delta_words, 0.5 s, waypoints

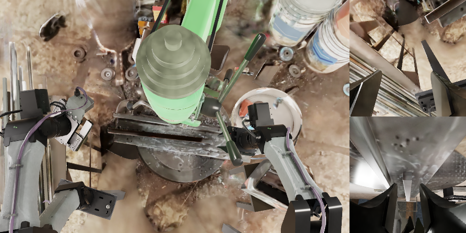R 165 912 159, -33 94 8, -11 4 -99, 34. L -314 832 177, 26 91 32, 78 0 -63, 75. Camera 965, 0 96 26, 100 0 0

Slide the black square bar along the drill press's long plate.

R left 32 down 18 away 9 tipaway 1 cw 1 close 1 L right 0 tipaway 0 open 1
